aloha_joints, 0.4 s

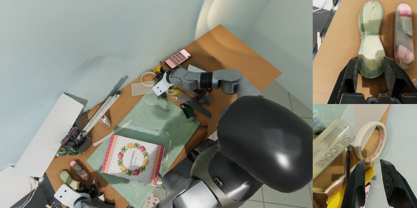R joints -68 -38 73 24 -4 26 25, 422 -103 66, 64 16 -75, 73 17 66, 19. L joints -16 64 -12 51 -59 22 -24, 256 446 14, 62 16 -77, 29 -96 3, 33. Camera 91 166 770, 31 -24 -92, -62 -78 0
[-0.276, 1.123, -0.207, 0.894, -1.023, 0.388, -0.418, 0.40, -1.195, -0.665, 1.272, 0.424, -0.072, 0.457, 0.440, 0.24]

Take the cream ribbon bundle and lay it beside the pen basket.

[-0.278, 1.131, -0.219, 0.898, -1.005, 0.391, -0.424, 0.00, -1.192, -0.667, 1.281, 0.424, -0.077, 0.456, 0.435, 0.23]
